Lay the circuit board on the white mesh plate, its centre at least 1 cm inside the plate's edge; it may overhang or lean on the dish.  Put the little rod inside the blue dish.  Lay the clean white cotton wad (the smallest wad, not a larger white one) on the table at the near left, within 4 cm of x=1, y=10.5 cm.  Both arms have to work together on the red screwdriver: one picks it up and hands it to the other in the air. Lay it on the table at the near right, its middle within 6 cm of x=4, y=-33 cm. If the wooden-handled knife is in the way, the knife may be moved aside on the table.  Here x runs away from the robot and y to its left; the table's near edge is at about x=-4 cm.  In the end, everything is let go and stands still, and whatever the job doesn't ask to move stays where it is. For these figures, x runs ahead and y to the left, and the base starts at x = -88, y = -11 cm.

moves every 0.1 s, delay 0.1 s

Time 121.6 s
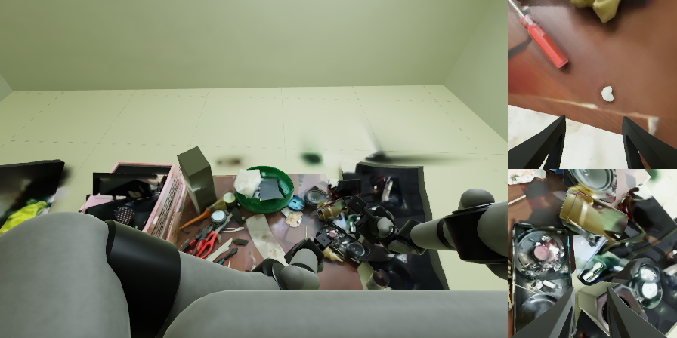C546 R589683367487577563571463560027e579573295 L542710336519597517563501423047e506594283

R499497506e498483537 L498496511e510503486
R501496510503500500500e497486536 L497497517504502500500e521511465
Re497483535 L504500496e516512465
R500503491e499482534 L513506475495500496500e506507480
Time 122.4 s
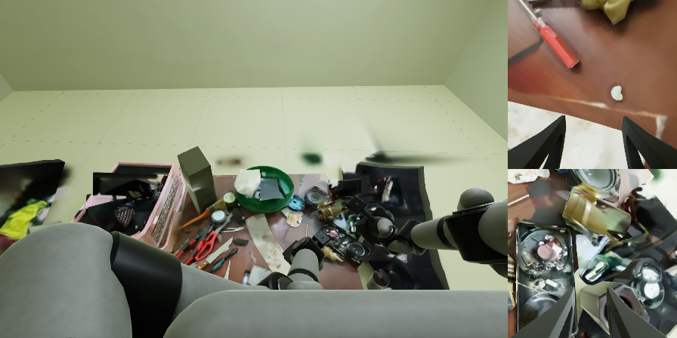C546 R588683366486578562570464561027e579573295 L541707341518596521562505422047e508596278

R501496511503500500500e497486536 L505513482496499499500e485482536
Re497483535 L487507494499502503500e494476532
R500504492e499482534 L502487517504502500500e504483515
R501501496e500482535 L522482517504502496500
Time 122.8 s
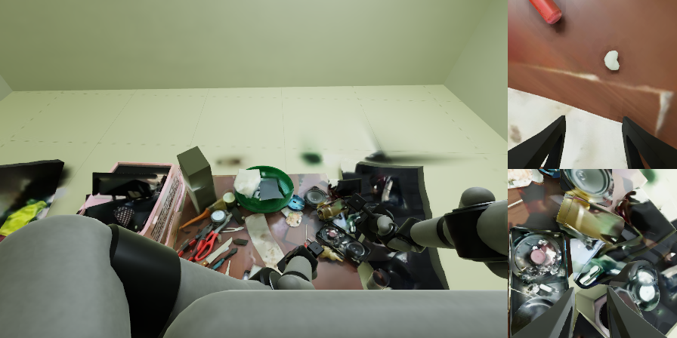C546 R588682369486576564571462560027e579573296 L537712334516597516564502423047e506596279

Re500482536 L510493506
Re500482536
R501498501e500482536 L500504492e498496507
R500496510503500501500e498485537 L502511484496499499500e492485526
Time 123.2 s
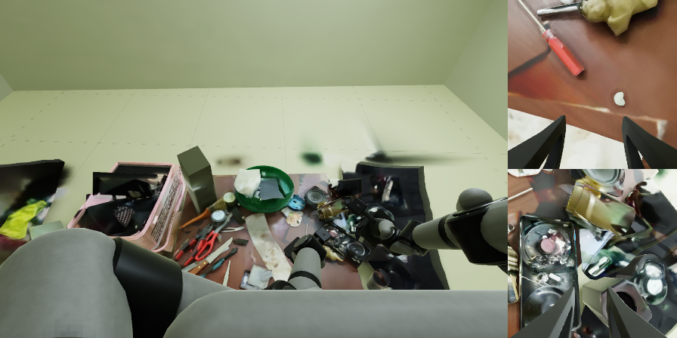C546 R589682366486577562570464561027e579572295 L543706341519596521563504422047e508597276

R499499501e498483536 L493504494e497483523
R500503494e499482535 L503488518504502500500
R500501497e499482536 L515486516504501497500
Re499481536 L506496504
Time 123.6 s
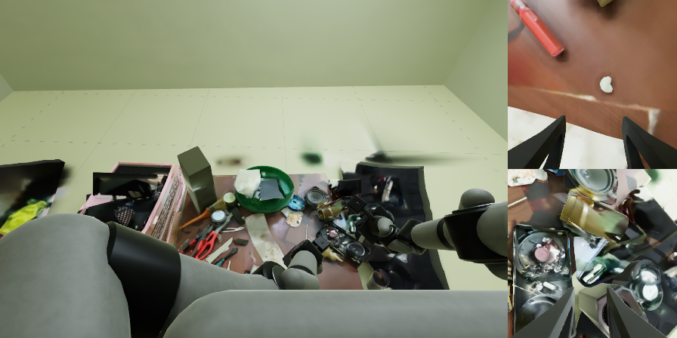C546 R588682368486576563571463560027e579574295 L540710336518597517563502422047e506595281

R500498501e500481536 L500502496e500497503
R501497506e498484537 L501511483496500499500e494489519
R501498501e498482536 L505499495499503499500
R500501497e499482536 L507486519504502499500
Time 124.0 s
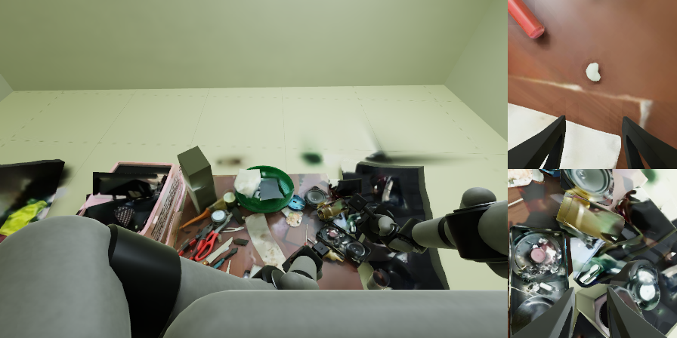C546 R589681369486576564571462560027e579573295 L540712333518597515564500423047e506596280

Re499482536 L505492511
Re499482536 L503501495e500495505
R499497509e498484537 L501514480496499498500e494486522
R500497502e498481536 L496506490e498485518
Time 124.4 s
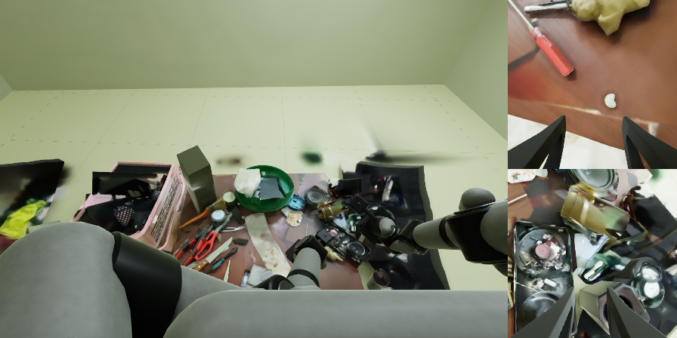C546 R589681368486576564571463560027e580573295 L542709336519597517564501423047e507596278

R501502494e499481535 L505487518504501500500
R501501497e499482535 L514486517504501497500
Re499482536 L505495505
Re499482536
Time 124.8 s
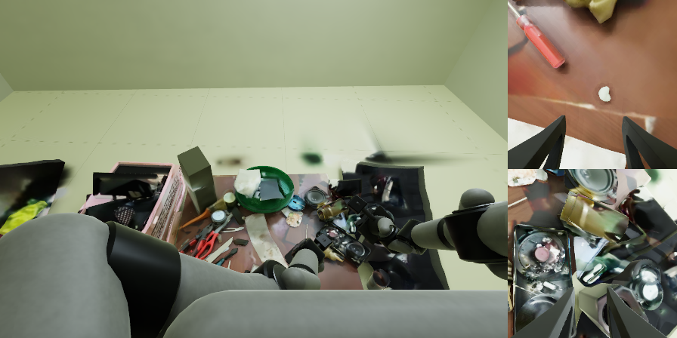C546 R589682368486576563571463560027e579573295 L542709339520596519563502422047e507595281

Re500482536 L500502494e501496504
R501498506e498485536 L503510485497499499500e496485523
R502499500e498482536 L507499495e496486519
R500502496e499482535 L511485520505502498500
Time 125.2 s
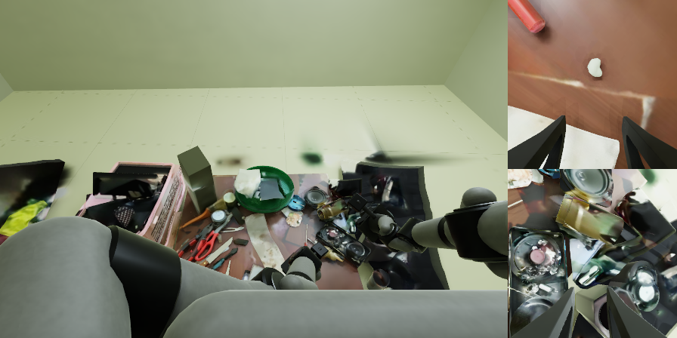C546 R589681369486576564571462560027e579573295 L539713332518597514564500423047e506595280

Re499482536 L506490515503501499500
Re499481536 L503497503
Re499482536 Le505501494
R499495510503501500500e497484537 L495498512e516508475
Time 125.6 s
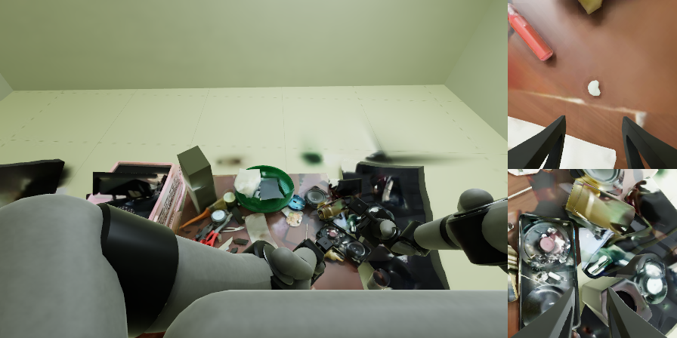C546 R589682366486577562571464561027e580572295 L542709336519597517563501422047e503592287

Re498482536 L500498501e515505476
R501502496e499482535 L513501483496500497500
Re499483536 L509500492498501498500
Re500482536 L504498499
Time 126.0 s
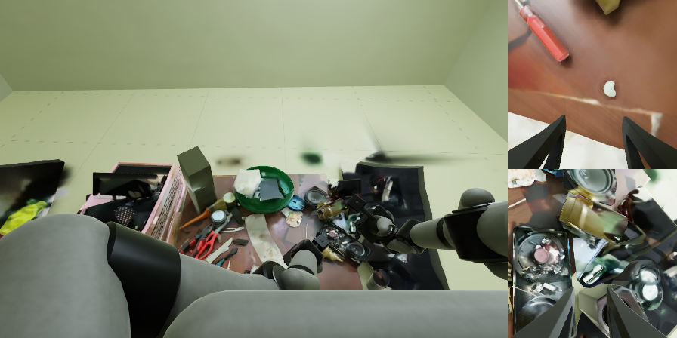C546 R588682368486576563571463560027e579573295 L541709338518597519563503422047e506595281

Re500482536 L501502496e498495508
R500496510e498485537 L502512483497499499500e492485527
R500498501e498482536 L494506491e496482523
R500503493e499482535 L503488517504501500500
